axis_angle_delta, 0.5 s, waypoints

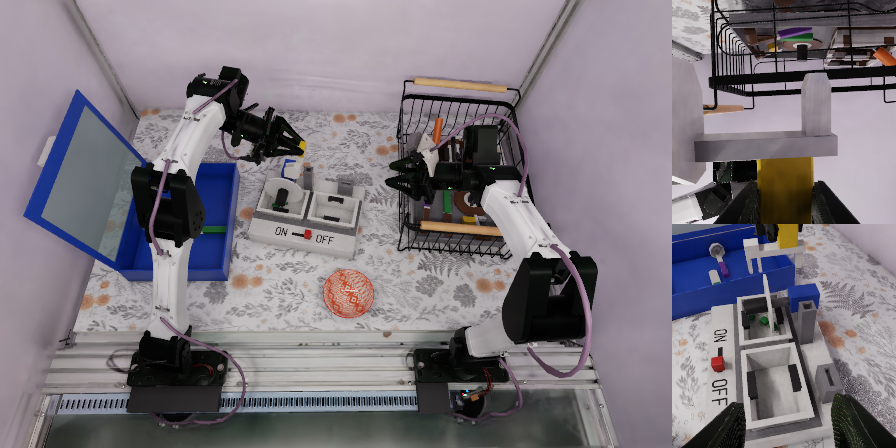R 349 -151 248, 33 85 -42, 93 -37 -1, 37. L 432 57 239, -11 -90 -41, 99 -14 5, 22. Camera -165 8 937, 50 -4 -87, -2 -100 4

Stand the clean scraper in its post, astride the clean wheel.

right position: 0.0 0.0 0.0; rotation: -0.13 0.87 -0.47 0.1; gripper: 3.8
left position: 1.4 -0.9 -1.3; rotation: -0.86 0.39 0.34 5.2; gripper: 0.9
